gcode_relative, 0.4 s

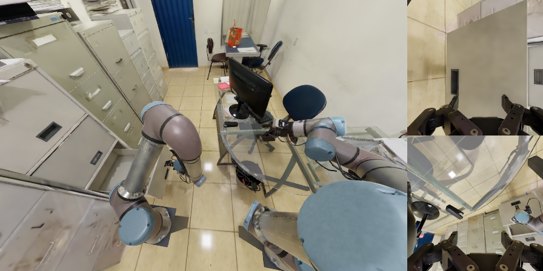R 516 -218 227, 38 67 -64, -87 50 0, 87. L 366 408 -149, -7 81 -58, -4 58 82, 87. Camera 57 26 771, 58 12 -80, 13 -99 -5

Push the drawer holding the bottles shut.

T1 G91 G1 X0.0 Y0.0 Z0.0 A0.0 B0.0 C0.0 S87.5
T2 G91 G1 X-1.6 Y22.0 Z0.4 A0.0 B0.0 C0.0 S87.2
